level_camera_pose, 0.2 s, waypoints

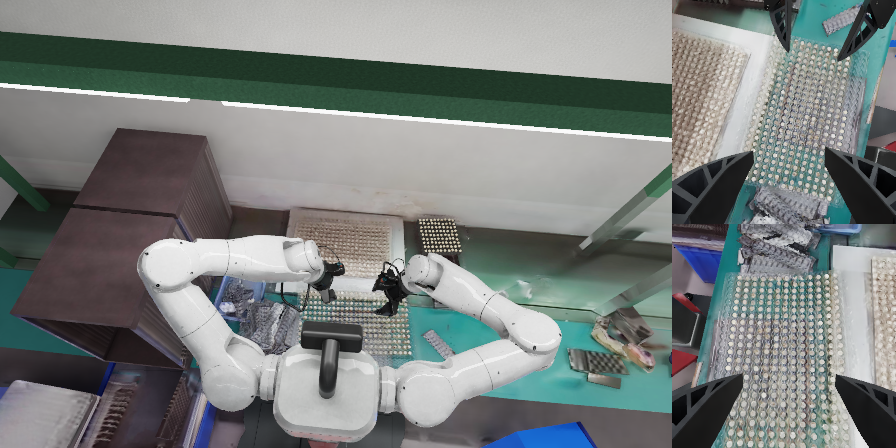R 174 1200 479, -49 87 0, -1 0 100, 73. L 17 1109 483, 33 94 12, 22 4 -97, 66. Camera 1457, 2 84 54, 100 -3 0
R543800370451587500499500600073 L504777371533594512522504403066

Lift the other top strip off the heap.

R530790376454588492483500599074
